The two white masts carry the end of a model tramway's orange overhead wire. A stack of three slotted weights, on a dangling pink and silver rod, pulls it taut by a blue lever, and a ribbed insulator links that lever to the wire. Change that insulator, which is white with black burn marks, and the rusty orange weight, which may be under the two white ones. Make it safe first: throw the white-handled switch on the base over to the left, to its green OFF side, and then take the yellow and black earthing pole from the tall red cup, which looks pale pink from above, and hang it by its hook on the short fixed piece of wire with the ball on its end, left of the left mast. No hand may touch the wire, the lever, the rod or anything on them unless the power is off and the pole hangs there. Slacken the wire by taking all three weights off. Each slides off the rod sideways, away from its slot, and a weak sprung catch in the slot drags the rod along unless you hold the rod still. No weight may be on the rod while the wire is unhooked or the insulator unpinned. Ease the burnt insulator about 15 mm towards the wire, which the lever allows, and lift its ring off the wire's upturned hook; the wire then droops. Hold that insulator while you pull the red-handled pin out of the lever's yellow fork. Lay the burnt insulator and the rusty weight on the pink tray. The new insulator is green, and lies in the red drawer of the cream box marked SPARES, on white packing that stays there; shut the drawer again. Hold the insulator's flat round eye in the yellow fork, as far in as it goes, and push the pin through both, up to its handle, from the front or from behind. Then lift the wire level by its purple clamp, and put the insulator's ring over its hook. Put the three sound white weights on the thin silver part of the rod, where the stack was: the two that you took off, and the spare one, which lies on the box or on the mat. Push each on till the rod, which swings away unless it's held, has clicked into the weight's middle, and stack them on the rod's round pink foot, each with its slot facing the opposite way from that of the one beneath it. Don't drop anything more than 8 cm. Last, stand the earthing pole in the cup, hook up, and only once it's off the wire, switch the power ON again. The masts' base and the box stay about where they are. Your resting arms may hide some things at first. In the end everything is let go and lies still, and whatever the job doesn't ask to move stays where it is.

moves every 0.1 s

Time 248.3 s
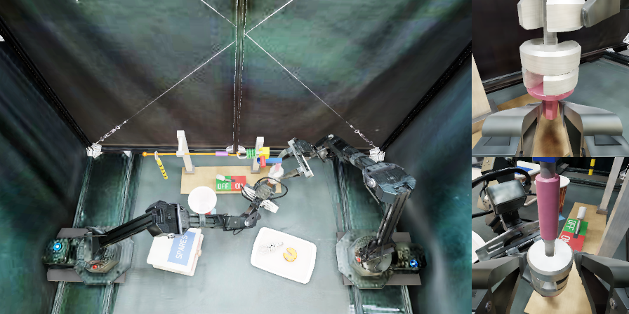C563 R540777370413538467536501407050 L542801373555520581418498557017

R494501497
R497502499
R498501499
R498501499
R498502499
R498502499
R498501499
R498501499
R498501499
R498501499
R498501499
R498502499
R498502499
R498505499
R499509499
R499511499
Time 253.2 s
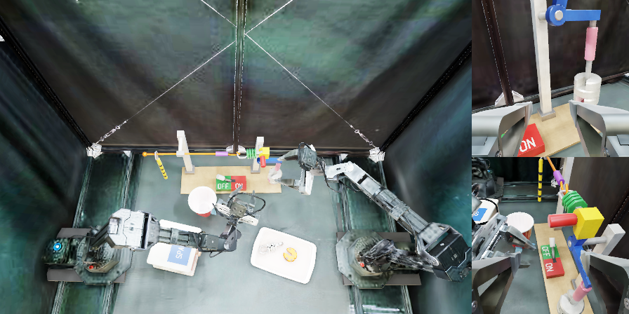C563 R534741356413544523479510403065 L514774354538513592408495539040

R493508493498505500500 L483490500501497500500
R495508496499505499500 L485493500501497501500
R496506497499504499500 L488493500
R496506498499503500500 L489494500
R496506498 L490495500501498501500
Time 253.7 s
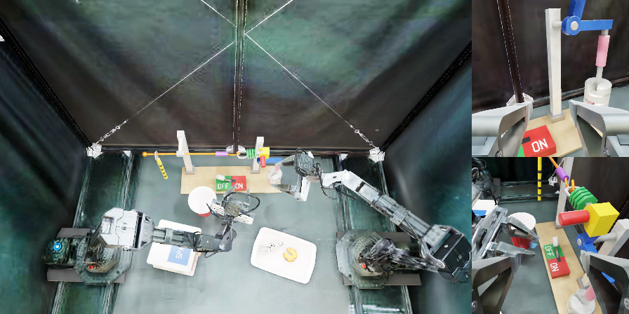C563 R533743353414545526475508404065 L509771354535512593407495536040

R496505498499503500500 L490496499
R496505497499503500500 L490496499
R497504499 L493497499
R498504501 L496498500
R499503503 L497499500
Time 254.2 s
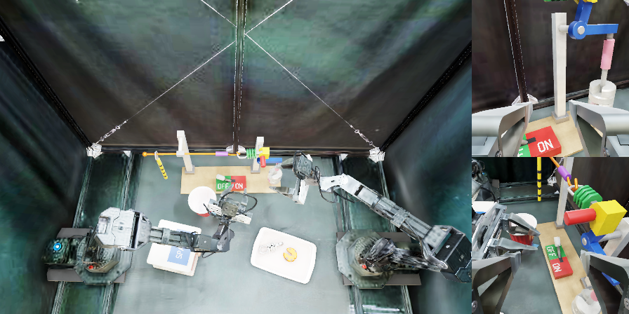C563 R532744352415544528472507404065 L507770354534512593406495535040

R499504503 L497500500
R499503503 L497500500
R499503503 L498500500
R499502503 L498500500
R499503503
R499502503
R499503503
R499502503
R499502503
R499503503
R499502503
R499503503
R499503503
R499503503
R499503503
R499502503
R499502503
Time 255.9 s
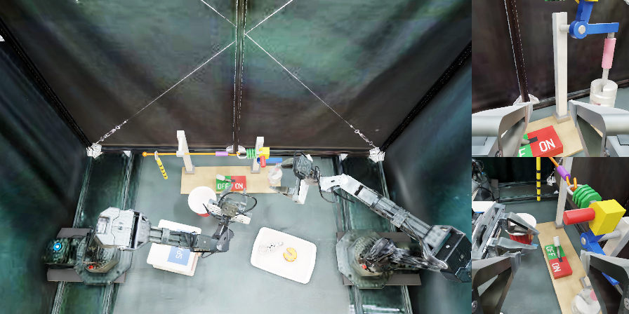C563 R532744352415544528472507404065 L506770354534512593406494535040

R499502502
R499501502
hold
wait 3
R496514496497504499500 L486494502501496500500
R493526490495508498500 L472488502501494500500
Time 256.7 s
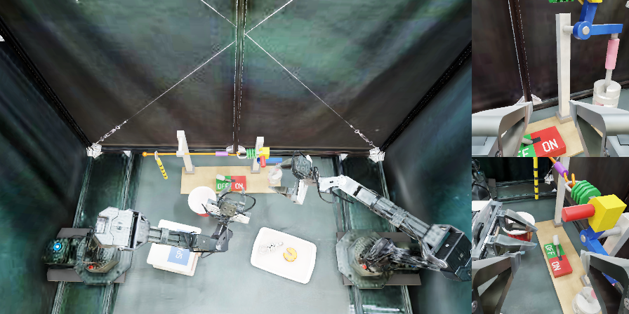C563 R531747352416546530468504405065 L503769355532511594406494532040

R490536485494510497500 L463483502502493499500
R493526489497507498500 L474489501501495499500
R497528494498506497500 L473491501501495499500
R501535498498508496500 L468491502501494499500
R500542498497509494500 L462489503502494499500
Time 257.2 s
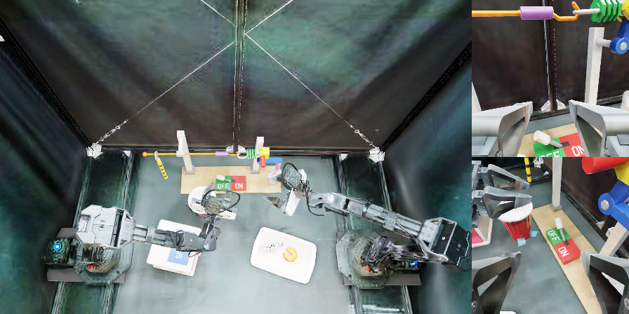C563 R529761348423551537457499410065 L489762356523509597403494524040

R500531497498506496500 L473492502502495499500
R502527500499504496496 L473494502502495500500
R504527502499505495500 L468494503502495500500
R505531502499506495500 L461492504502494499500
R503522500499504496500 L473495503501496499500
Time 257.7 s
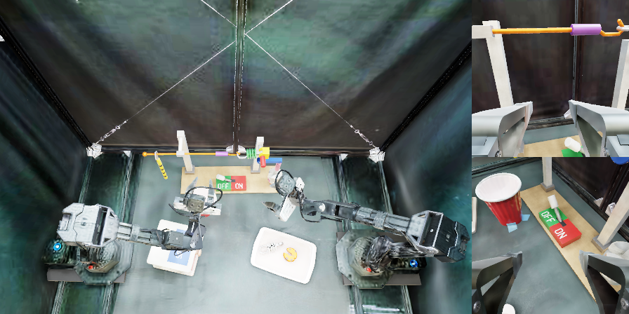C563 R529773348429557542449500414061 L475758357516505599401495516040

R502511499 L472496503502495499500
R501503500 L467496503502494500500
R502502500 L460494504503493500500
L473497503502496500500
L472499503502496500500
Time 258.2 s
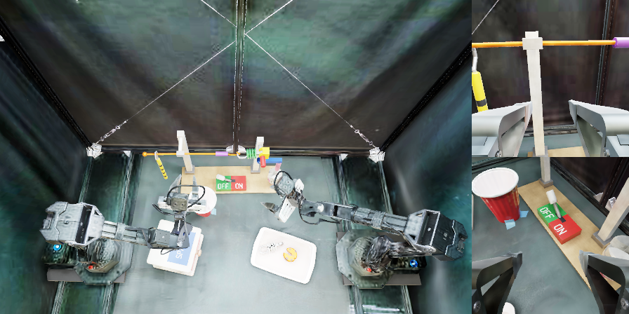C563 R529775348430558542448500414061 L462754358509502600400497509040

L467498504502495500500
L460496504503494500500
L472499504502495500500
L471500505502495501500
L466500506503494501500
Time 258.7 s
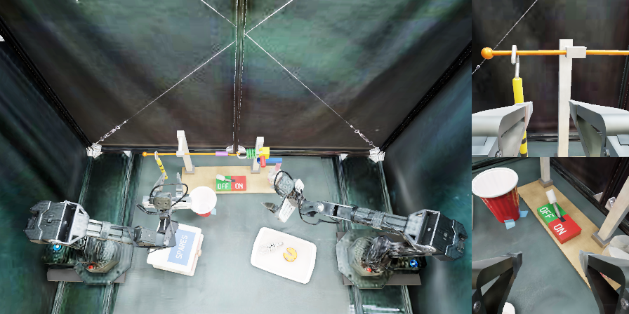C563 R529775348430558542448499415061 L448751359502499600400499502040

L466499506503494501500
L474501511502496501500
L482502516501497501500
L490504514
L495505514
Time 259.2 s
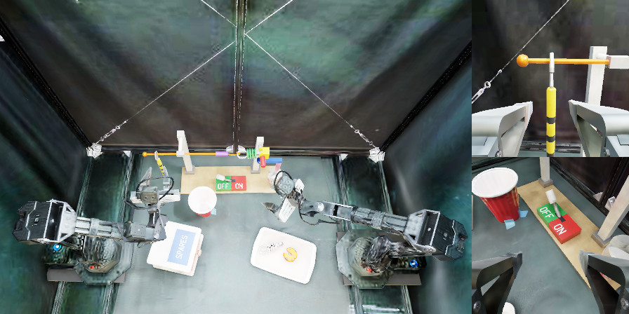C563 R529775348430558542448499415061 L438750364497496600400500497040

L500505514
L500505516
L500505511
L501505509
L502505509
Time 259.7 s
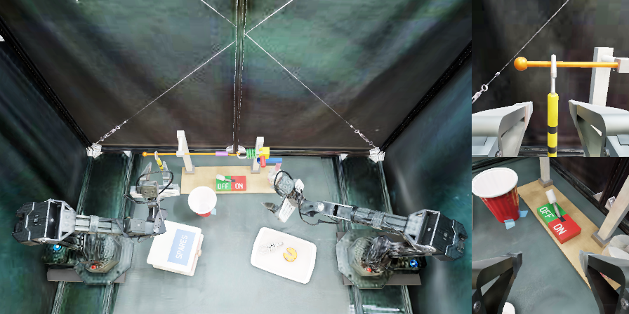C563 R530775348430558542448499415061 L438749368497496600400500497040

L501506510
L502506511
L502505511
L502505509
L503506506
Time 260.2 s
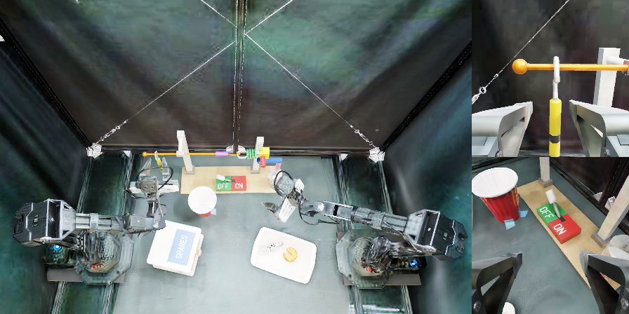C563 R530775348430558542448499415061 L437749371497496600400500497040

L504506504
L504506503
L504506502
L504505502
L504505502
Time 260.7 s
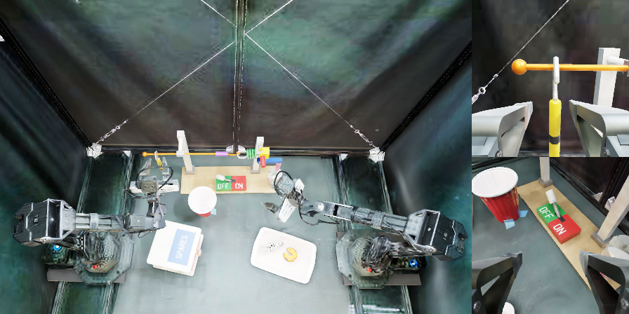C563 R530775348430558542448500415061 L437749372497496600400500497040

L504506502
L504506502
L504505502
L504505502
L504506502
L504505502
L504505502
L504505502
L504506502
L504506502
L502505502
L502504502
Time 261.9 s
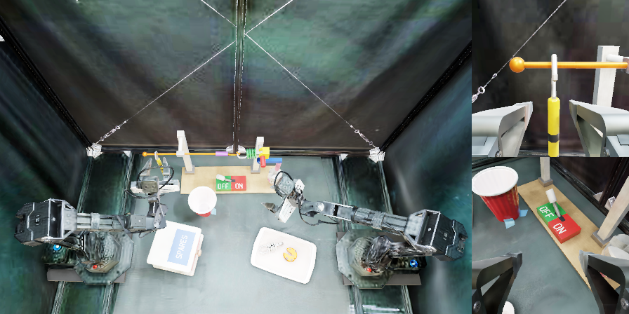C563 R530775348430558542448500414061 L438750372497496600400499497040

L502503502
L502503502
L502503502
L502503502
L502504501
L502503501
L502503501
L502503501
L503503501
L502503501
L502503501
L502502501
L501503501
L501502501
L501502501
L501502501
L501502501
L501502501
L501502501
hold
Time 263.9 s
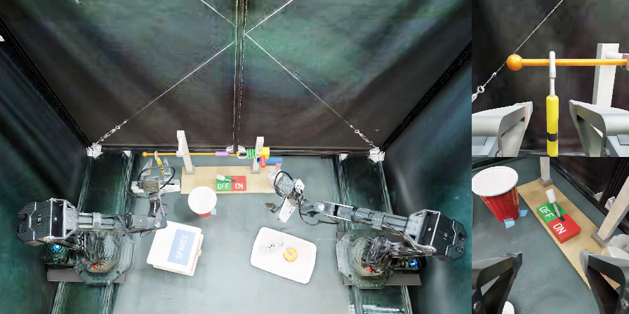C563 R530775348431558542448500414061 L438751372497496600400499497040

hold
hold
hold
L501500500500500500460
L500500500500500501460
L500500500500500500474
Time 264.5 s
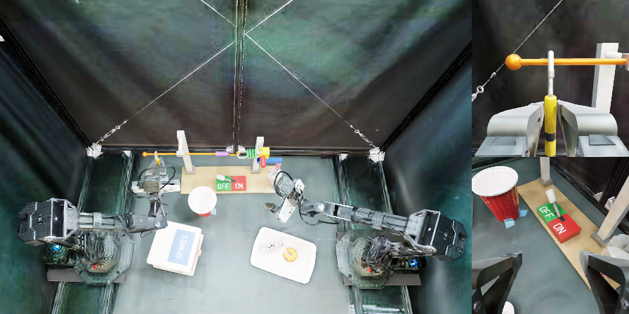C563 R530775348431558542448500414061 L438751372497496600400499497011

L500500500500500500489
L500500500500500500489
L500500500500500500489
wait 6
L504496500
L507491499499501500490
L510488499498502500490
L511486498498502499490
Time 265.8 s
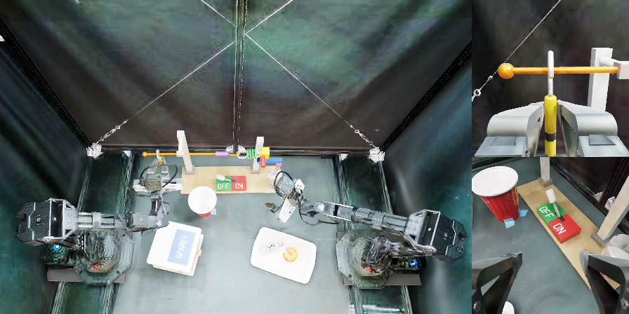C563 R530775348431558542448500414061 L440748373497497600400498497012

L510487502
L509488504498502499490
L504492510
L501496514
L499504515
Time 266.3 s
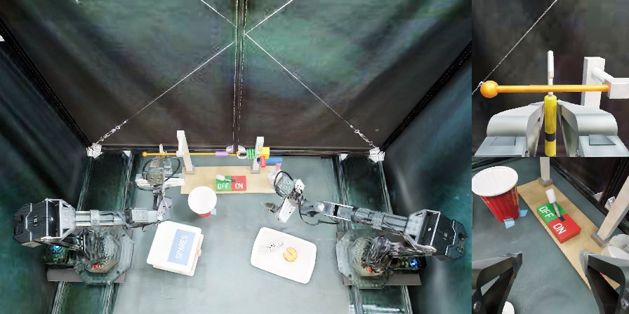C563 R530775348431558542448500414061 L443746376499499600400498499012

L500511513
L501519508
L500525505
L499528501
L499529499
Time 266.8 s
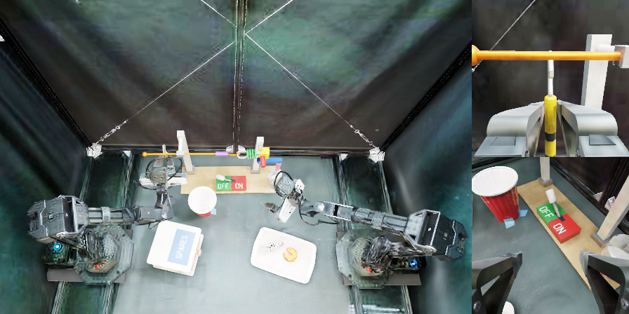C563 R530775348431558542448500414061 L444754379499499600400500499012

L505521486501495502490
L513513473502490502490
L517504471503492501490
L522489464503489501490
L524475459503485502490
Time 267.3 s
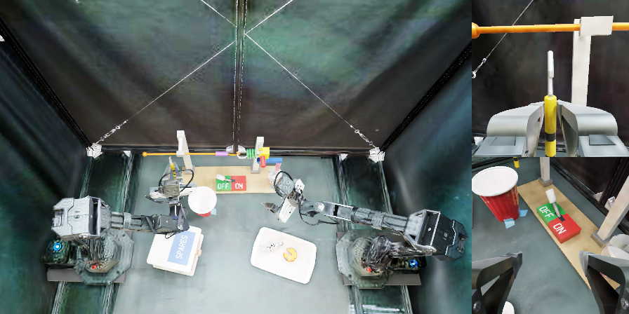C563 R530775348431558542448500414061 L450757369485496599401497485012

L531460459503484500490
L533452465502486499490
L530459473500488498490
L527471478499491497490
L524480481499494497490
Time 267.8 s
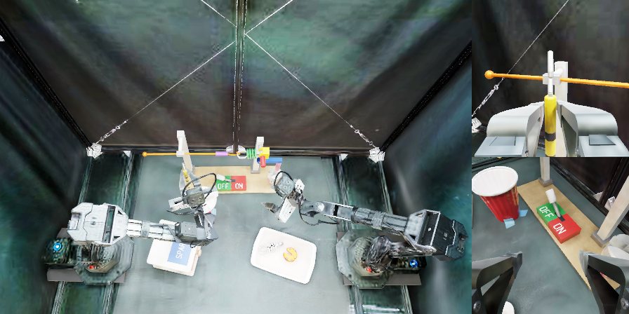C563 R530775348431558542448500414061 L463742357467494594406498467012

L517486486499496498490
L513492487499498498490
L512497488498499498490
L511499487
L509498488498499499490
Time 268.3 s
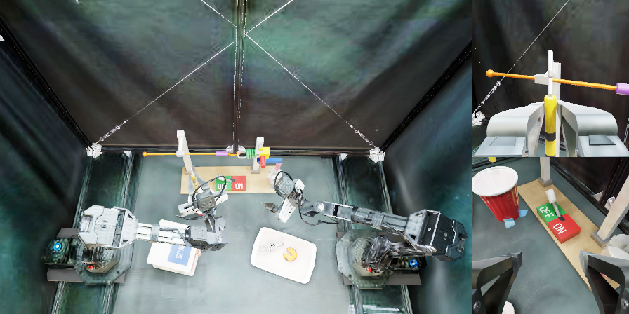C563 R530775348431558542448500414061 L469740352464497593407499464012

L508497490
L506498491
L506497491
L506498491499500499490
L505497492
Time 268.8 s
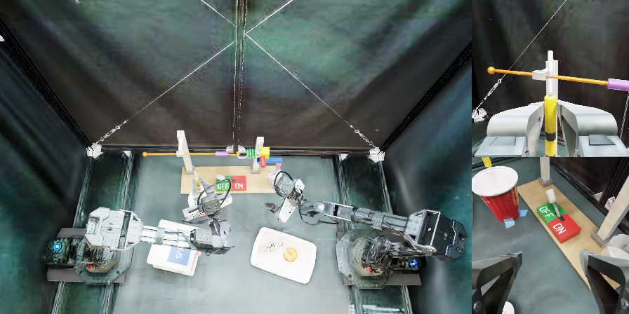C563 R530775348431558542448500414061 L472741349462497593407499462012

L503497494
L501496496
L500497497
L500496497
L500496497
L500496497
L500497497
L500497497
L499497497
L499497497
L499497498
L500497498
L500497498
L499497499
L499497499
L499497499
L499497499
L499497499
L500497498
L499497499
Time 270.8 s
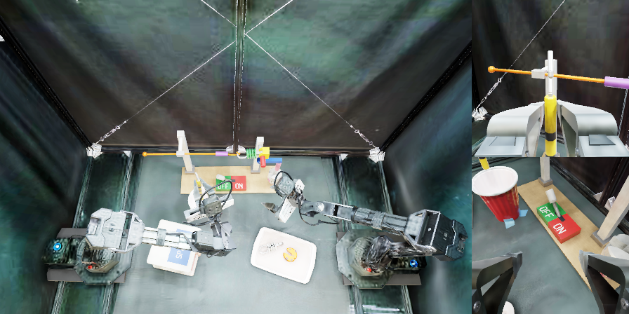C563 R530775348431558542448500414061 L473741348463498593407498463011

L499497500
L499497500
L499498500
L499498500
L499498500
L498512503496500498490
L496527506493500497490
L496526507494499497490
L495531509494499498490
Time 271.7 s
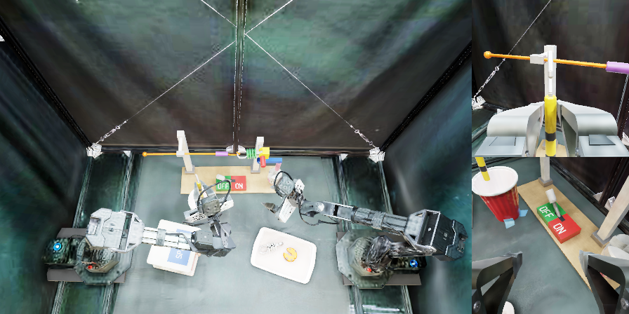C563 R530775348431558542448500414061 L473747349464506593407500464011

L494538511493499498490
L495539511493499499490
L494541513491499498490
L493542514489499497490
L493531512491499499490
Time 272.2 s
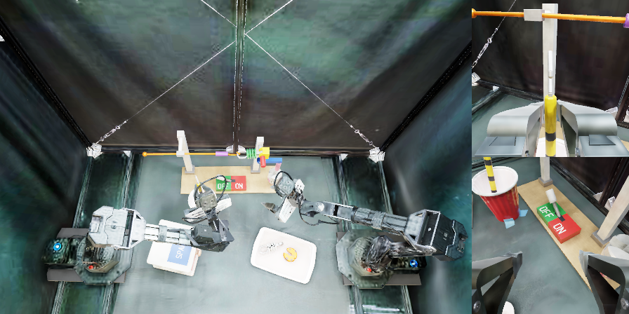C563 R530775348431558542448500414061 L471761353464520591407500464011

L493528512492499499490
L494528511492499498490
L493527511492499498490
L493521509494499499490
L494518508495499499490
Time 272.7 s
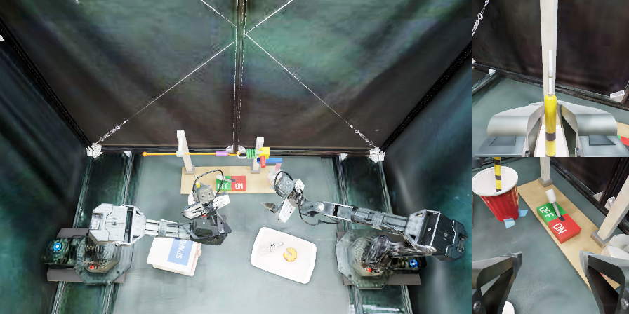C563 R530775348431558542448500414061 L470770356465531589407499464011

L494516507495499499490
L494514506496499499490
L494512506496499499490
L495510505497499499490
L495510505497499499490
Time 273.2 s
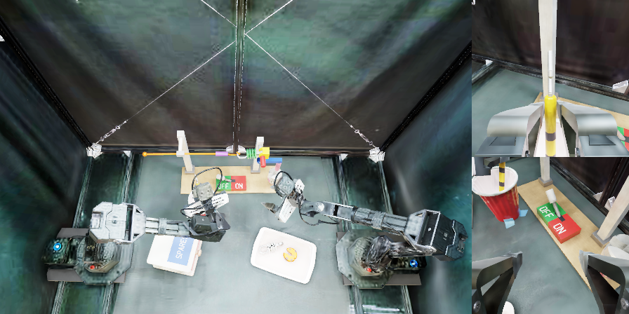C563 R530775348431558542448500414061 L470775357467537587407499464011

L495510504497499499490
L495509504
L495506504
L495504503
L495503503
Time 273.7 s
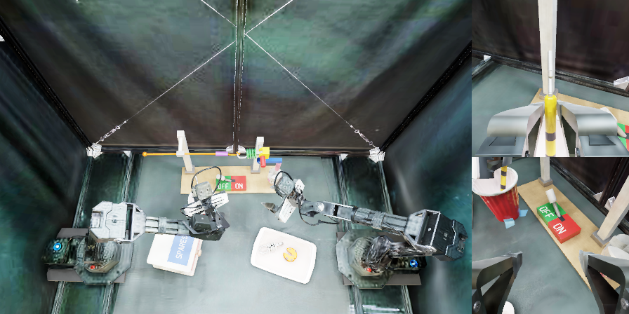C563 R530775348431558542448500414061 L470777358467539586407499464011

L495503503
L495502503
L495502503
L497502502
L498501501
L498501501
L498501501
L498501501
L498501501
L498501501
L498501502
L498501501
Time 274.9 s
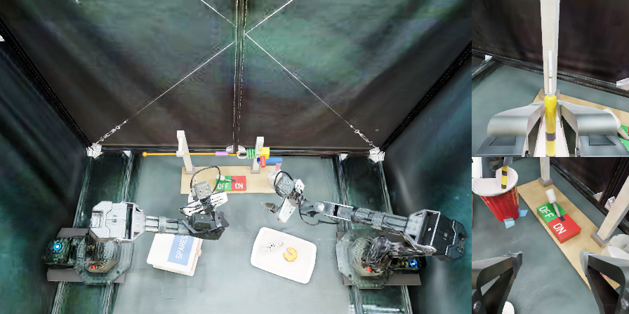C563 R530775348431558542448500414061 L469778358466539585407499463011

hold
hold
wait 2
L500501500500500500519
L500501500500500500519
L500501500500500500515
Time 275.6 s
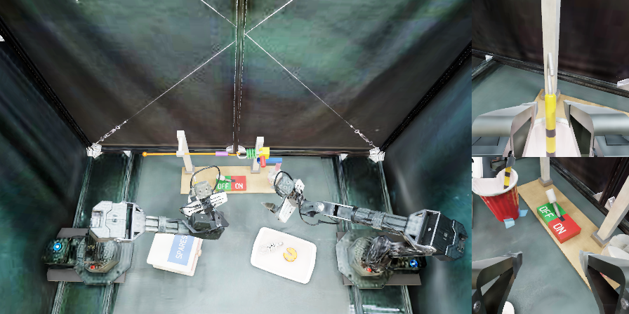C563 R530775348431558542448500414061 L468778359466539585407499463028

hold
hold
hold
hold
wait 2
R486504502
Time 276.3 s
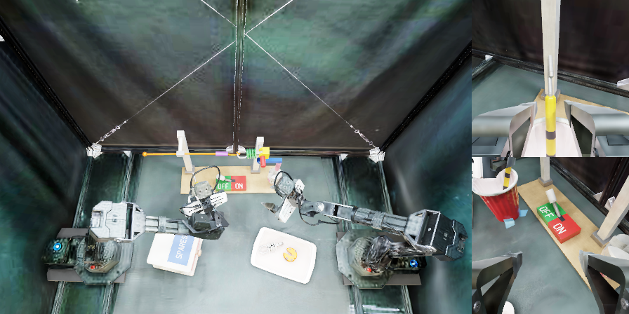C563 R529775348431559542448500414061 L468778359466539585407499463029

R472508503501501501500
R461509506502502503500 L503495494
R458507509504502503500 L505491487
R462506511505502503500 L508488484
R464507515504503504500 L511486480
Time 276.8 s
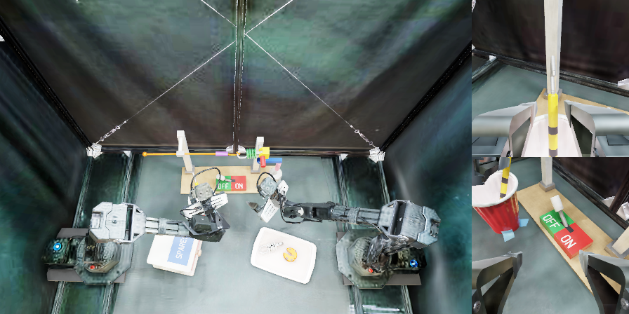C563 R516782351432557546445501417061 L469776356465539585407498462029

R464509519504505505500 L511484479
R467508520505505505500 L510484481
R468508522505505505500 L508484484498504499500
R469509524505506506500 L506483487497507499500
R472509526505506506500 L505482489497508498500
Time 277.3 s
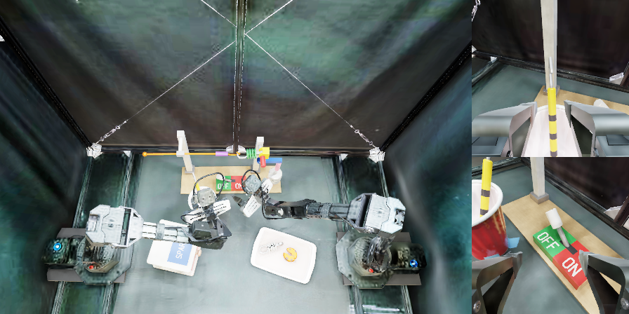C563 R503789360433551555438502422061 L471771350468540586406497466029

R474511527505506507500 L501484492496511499500
R474511529506506508500 L499485494494514500500
R477511528506506508500 L498486496494514500500
R478512528506506508500 L496484496494517499500
R478514529506506509500 L495484495494519499500
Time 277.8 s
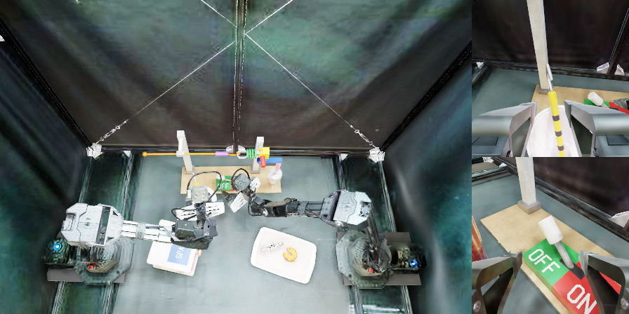C563 R493798370434541563432502427061 L470766348485548586401494486029

R486506522505504507500 L493484494494522499500
R493496514503502505500 L493485494494522500500
R498491509501501503500 L492487493495523499500
R499490507501501503500 L491488492496523499500
R500490508501502503500 L490490491496523499500
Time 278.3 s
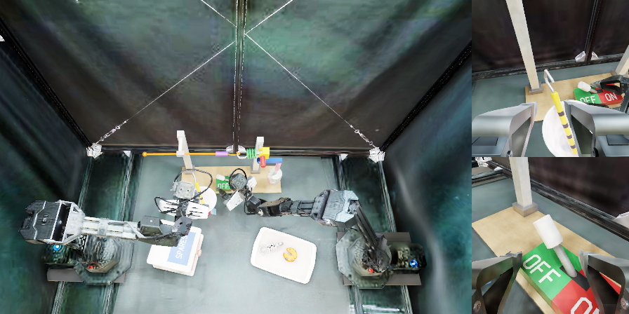C563 R491801372434538565431501428061 L465760347513555582402495519029

R499490507 L490492491497523499500
R499490507 L494495493498515499500
R499490506 L495496493499513499500
R499490506 L494498494499513499500
R499490506 L494498494499513499500
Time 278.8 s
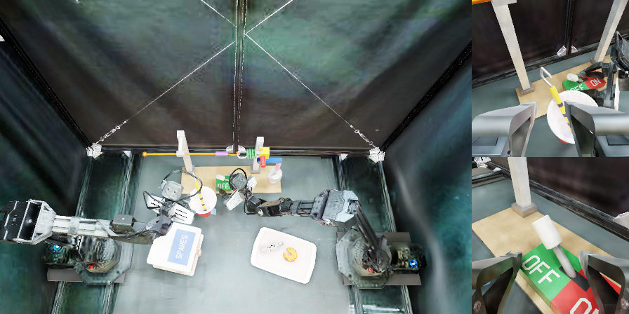C563 R491801373434538565430501428061 L461758344533557576409497541029

R499490506 L496499495499510499500
R499490506 L497500495500509500500
R499490506 L496500495500509500500
R500491506 L496500495500510499500
R500492504 L497501496500508500500
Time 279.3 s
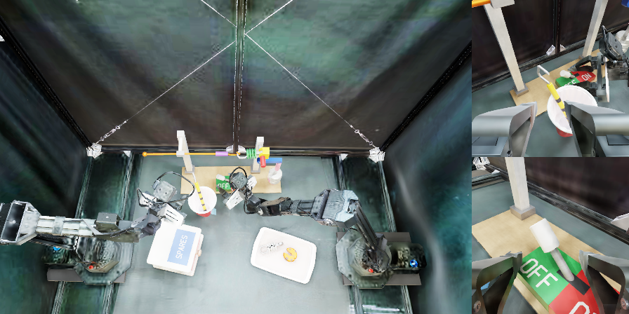C563 R491800374434537566430501429061 L458757342544556570415499553029

R500494502 L500501497500505500500
R499494501 L501502498
R499494501 L502502499
R499494501 L502502499
R499494500 L503501499
R499494501 L503502499
R499494500 L502502499
R499494501 L502501499
R499494501 L502502499
R499494501 L503502499
R499494501 L503502499
R499494501 L503502499
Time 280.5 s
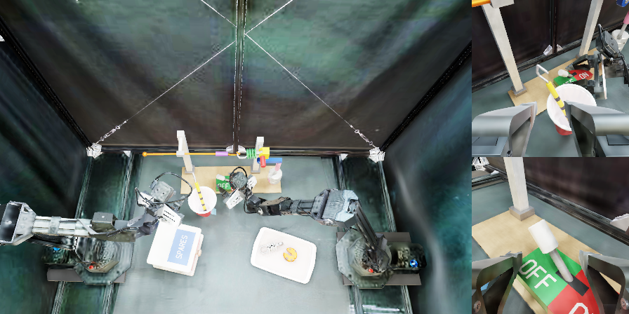C563 R491800374434536566430501429061 L458757342546556569417500555029

R499494501 L503502499
R500496501 L503502499
R500498501 L503502499
L503502499
L503502499
L503502499
L503502499
L503502499
L503502499
L503502499
L503502499
L503502499
L503502499
R496501509 L503502499
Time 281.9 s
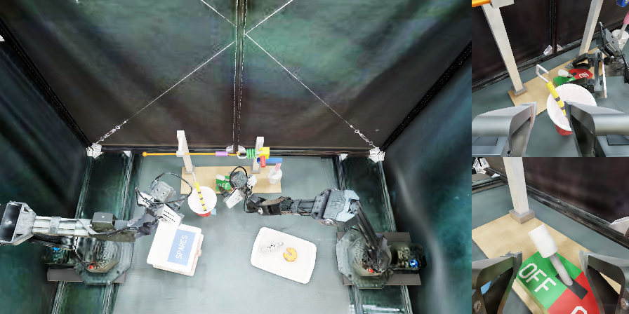C563 R490799375434535566430500429061 L458757342546556569417500555029

R492502517 L503502499
R496506521 L503502499
R501511521 L503502499
R509507510499506498500 L503502499
R516501504499512498500 L503502499
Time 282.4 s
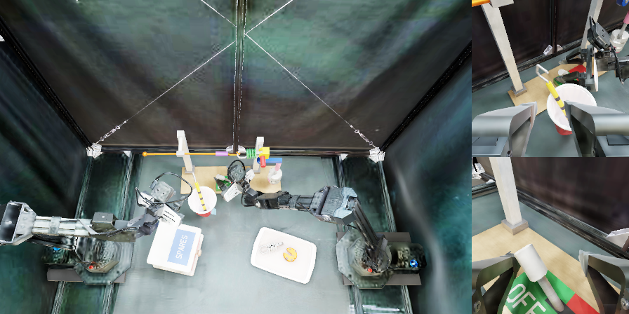C563 R489797380435535568428501431061 L458757342546556569417500555029

R523495502499519499500 L502501499
R526489500499523500500 L502501499
R529491499498525500500 L502501499
R530493498498525500500 L502501499
R528496497498525500500 L502501499
